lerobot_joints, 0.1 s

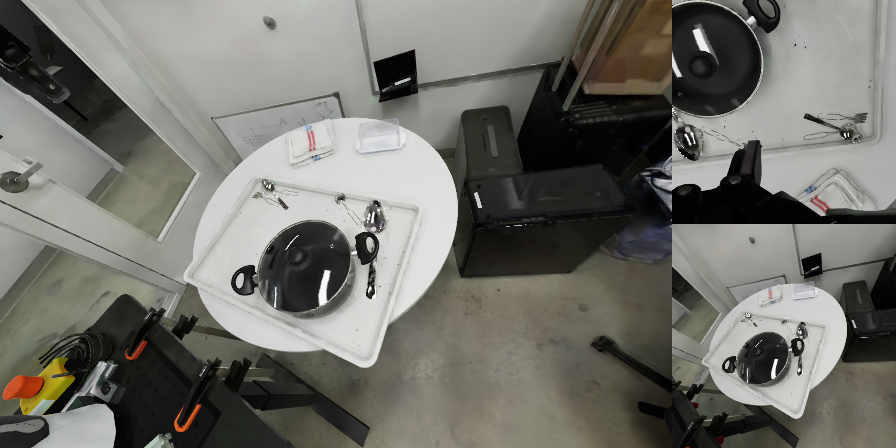R joints 2 -27 2 -135 6 112 1, 424 47 565, 3 7 -100, -2 100 7, 88. Camera 351 -440 640, 37 47 -81, 48 -84 -27
{"j1.pos": 2.0, "j2.pos": -27.1, "j3.pos": 1.6, "j4.pos": -135.0, "j5.pos": 6.2, "j6.pos": 111.7, "j7.pos": 1.0, "grip.pos": 100}

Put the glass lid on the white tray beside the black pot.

{"j1.pos": 0.1, "j2.pos": -22.7, "j3.pos": -1.1, "j4.pos": -140.4, "j5.pos": 4.2, "j6.pos": 121.0, "j7.pos": -3.8, "grip.pos": 100}
